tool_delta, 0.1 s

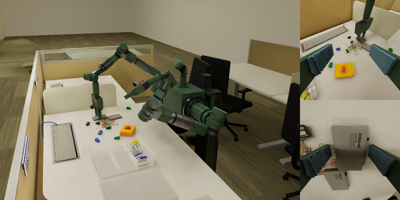R -371 768 1772, 2 100 -1, -44 2 90, 74. L -130 544 1585, -79 56 26, 32 0 95, 74. Base. Head -18 46. Camera 791, 0 34 94, 100 0 0

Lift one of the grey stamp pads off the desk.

R500500501500500501472 L500500500500500500499 B500500500 E500499
